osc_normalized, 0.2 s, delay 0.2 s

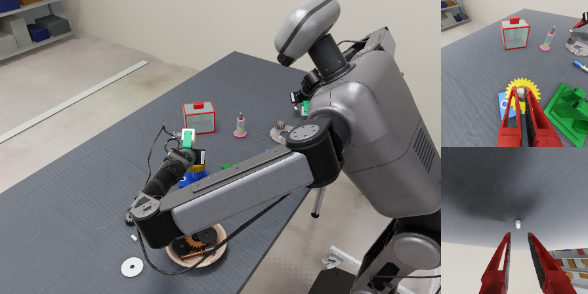R 316 -561 46, 36 -41 -84, 75 66 0, 29. L 446 86 133, 39 -74 -55, -88 -47 1, 9. Camera -140 808 906, 42 -66 -63, -84 -54 0

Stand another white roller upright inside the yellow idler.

[0.000, 0.000, 0.000, 0.000, 0.000, 0.000, 0.34, -0.002, 0.003, -0.014, 0.000, 0.000, 0.000, 1.00]
